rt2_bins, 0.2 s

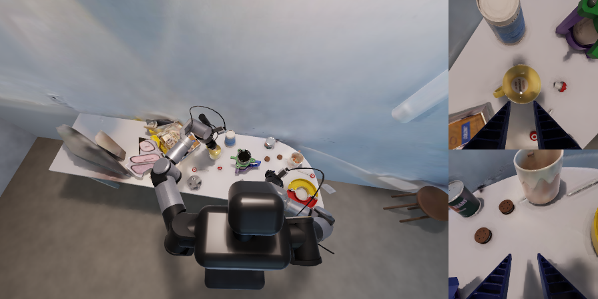R 360 -265 74, 64 -41 -65, -67 -71 -21, 37. L 513 146 168, 14 -25 -96, -87 -50 0, 33. Camera -1 53 1270, 40 2 -92, 2 -100 -1

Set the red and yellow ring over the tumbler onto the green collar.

0 122 117 125 146 143 93 161 128 128 128 128 128 128 170
